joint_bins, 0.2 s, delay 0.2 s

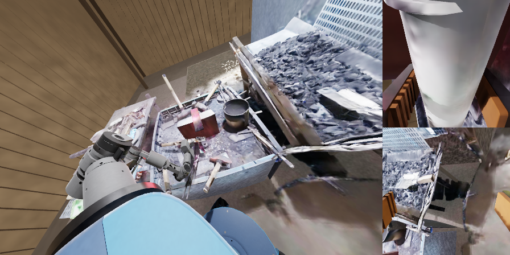R joints -82 6 114 -83 106 61, 430 -494 689, 78 2 -62, -40 -75 -53, 68. L joints 45 46 -75 27 87 -64, 412 596 128, 58 73 -36, -16 -33 -93, 34. Base. Head 47 58. Camera 251 40 833, 29 64 -71, 64 -68 -35

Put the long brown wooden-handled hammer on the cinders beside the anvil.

128 128 128 128 128 128 255 135 123 131 142 126 119 0 128 128 128 128 128
